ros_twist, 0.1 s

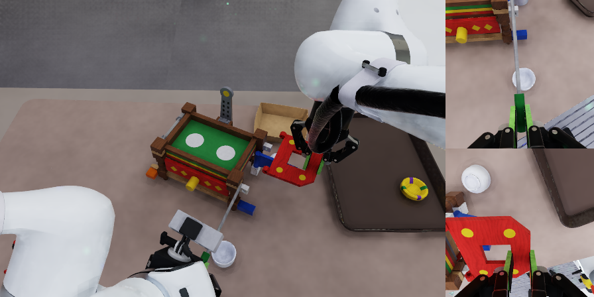R 444 -232 158, -22 9 -97, -41 -91 1, 25. L 227 -1 129, 53 -26 -81, -43 -90 0, 14. Camera 12 -52 743, 63 2 -78, 3 -100 0

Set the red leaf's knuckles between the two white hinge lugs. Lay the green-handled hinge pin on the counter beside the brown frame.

right_twist: {linear: {x: -0.030, y: 0.066, z: -0.008}, angular: {x: 0.00, y: 0.02, z: -0.01}}
right_gripper: {position: 0.000}
left_twist: {linear: {x: -0.003, y: 0.005, z: -0.001}, angular: {x: 0.00, y: 0.00, z: 0.00}}
left_gripper: {position: 0.000}
